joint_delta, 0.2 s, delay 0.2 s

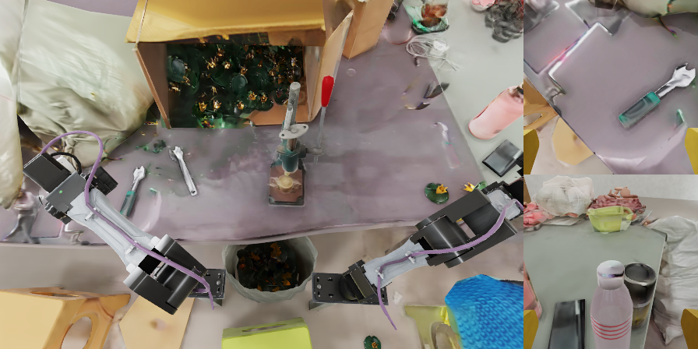R joints -61 108 72 30 0 0, 279 -730 251, 48 -87 -12, -87 -49 0, 92. L joints 56 69 64 -51 4 6, 179 478 212, 36 43 -83, 76 -65 0, 93. Camera -114 17 929, 46 1 -89, 4 -100 0

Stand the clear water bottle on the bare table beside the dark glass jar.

R500501494475501496501 L500500500500500500501
